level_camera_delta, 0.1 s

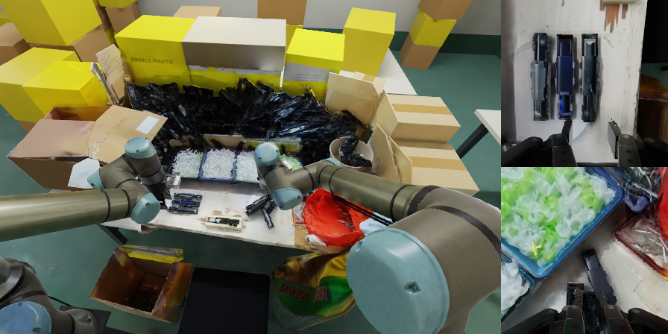R 84 803 522, 12 98 17, 58 7 -81, 17. L -332 804 490, -1 100 0, -10 0 -100, 42. Camera 864, 0 77 64, 100 0 0

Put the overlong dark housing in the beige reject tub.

R502488494500500500483 L500500500500500500499
